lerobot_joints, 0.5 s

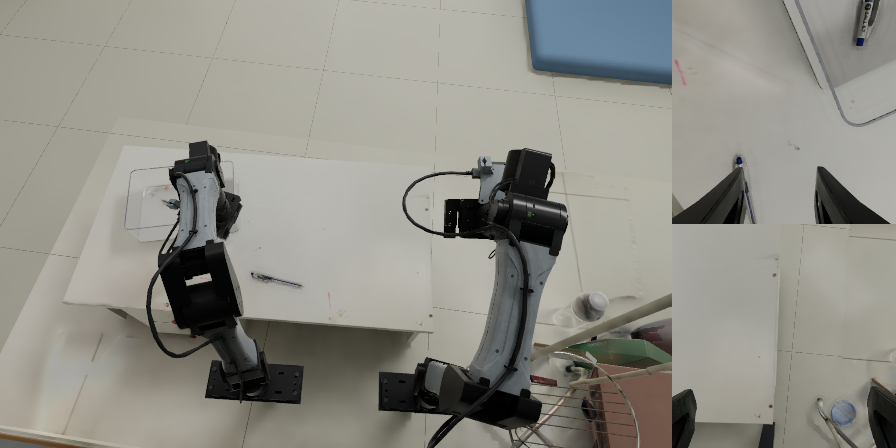R joints -12 77 98 -83 -6 -12, 278 -229 577, 48 1 -88, 4 -100 1, 98. L joints 17 101 84 -70 0 -58, 318 289 390, 4 2 -100, 97 -26 3, 41. Camera -104 16 1258, 46 2 -89, 6 -100 1
{"right_j1.pos": -11.8, "right_j2.pos": 76.8, "right_j3.pos": 98.3, "right_j4.pos": -83.4, "right_j5.pos": -6.1, "right_j6.pos": -12.2, "right_grip.pos": 100, "left_j1.pos": 16.8, "left_j2.pos": 101.4, "left_j3.pos": 83.9, "left_j4.pos": -70.5, "left_j5.pos": -0.2, "left_j6.pos": -57.8, "left_grip.pos": 42}

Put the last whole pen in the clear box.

{"right_j1.pos": -11.8, "right_j2.pos": 76.8, "right_j3.pos": 98.3, "right_j4.pos": -83.4, "right_j5.pos": -6.1, "right_j6.pos": -12.2, "right_grip.pos": 100, "left_j1.pos": 8.1, "left_j2.pos": 92.0, "left_j3.pos": 67.8, "left_j4.pos": -64.7, "left_j5.pos": 0.2, "left_j6.pos": -69.0, "left_grip.pos": 42}
